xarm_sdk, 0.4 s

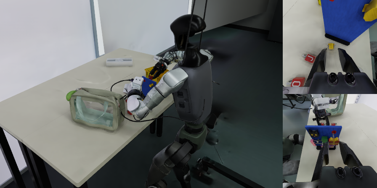R 278 -107 107, 14 89 -44, 99 -15 2, 24. L 265 17 42, 18 -72 -67, -97 -25 2, 28. Camera -434 949 760, 51 -69 -52, -80 -60 0
right.set_servo_cartesian([278.0, -107.4, 107.4, 176.9, -63.7, 84.2])
right.set_gripper_position(249)
left.set_servo_cartesian([264.6, 16.7, 42.2, 178.7, -47.9, -74.6])
left.set_gripper_position(285)

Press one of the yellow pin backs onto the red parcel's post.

right.set_servo_cartesian([280.6, -105.1, 99.5, 179.4, -61.9, 82.0])
right.set_gripper_position(88)
left.set_servo_cartesian([265.6, 18.2, 41.9, 179.0, -47.8, -74.4])
left.set_gripper_position(294)
